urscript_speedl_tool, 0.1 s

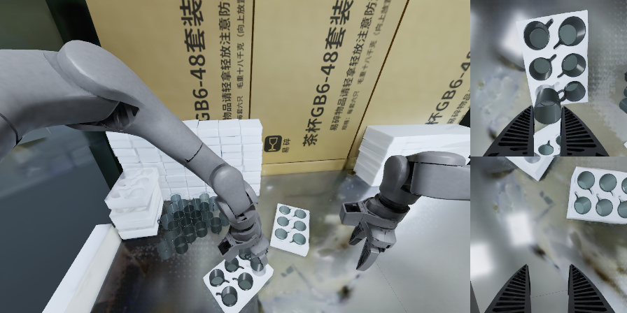R 387 595 335, 0 100 1, 22 -1 98, 74. L 79 647 358, 24 96 15, -53 0 85, 53. Base. Camera 778, 0 55 84, 100 0 0

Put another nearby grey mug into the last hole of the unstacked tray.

speedl(in_tool([0.000, 0.000, 0.000, 0.00, 0.00, 0.00]), a=5) # right
rq_move(97) # right
speedl(in_tool([0.014, -0.009, 0.003, 0.01, 0.02, 0.04]), a=5) # left
rq_move(153) # left
set_base([0.000, 0.000, 0.00])
